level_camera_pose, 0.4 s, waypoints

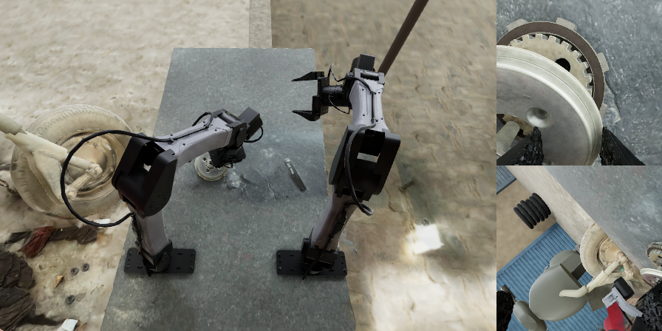R 142 626 570, -83 41 38, 4 72 -69, 88. L -83 774 435, -22 95 22, 93 13 35, 38. Camera 842, 0 88 47, 100 0 0
R536656393417541538504572431088 L479694359478595522593513535038

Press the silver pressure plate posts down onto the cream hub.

L479694360480596521594513533024
